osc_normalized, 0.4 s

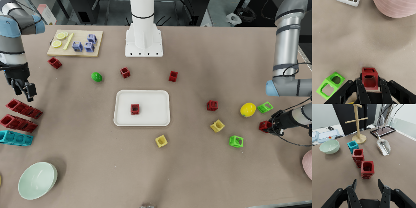R 489 -568 123, 49 -29 -82, -51 -86 0, 72. L 659 660 27, 0 0 -100, 85 -53 0, 45. Camera 804 10 700, -41 7 -91, 5 100 5

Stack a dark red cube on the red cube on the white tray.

[0.000, 0.000, 0.000, 0.000, 0.000, 0.000, -0.63, -0.004, 0.000, 0.140, 0.000, 0.000, 0.000, 0.88]
